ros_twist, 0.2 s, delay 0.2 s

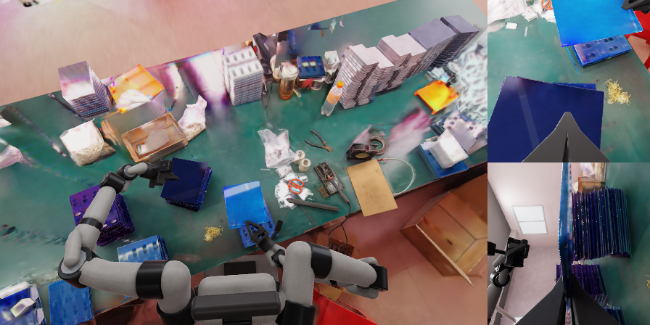R 262 -46 182, 79 61 -4, -5 0 -100, 3. L 427 226 308, -6 -74 -67, -100 8 0, 0. Camera 48 -16 1354, 38 -2 -92, -5 -100 0

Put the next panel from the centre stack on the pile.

right_twist: {linear: {x: -0.072, y: -0.086, z: -0.103}, angular: {x: -0.02, y: -0.04, z: 0.17}}
right_gripper: {position: 0.000}
left_twist: {linear: {x: 0.000, y: 0.000, z: 0.000}, angular: {x: 0.00, y: 0.00, z: 0.00}}
left_gripper: {position: 0.000}
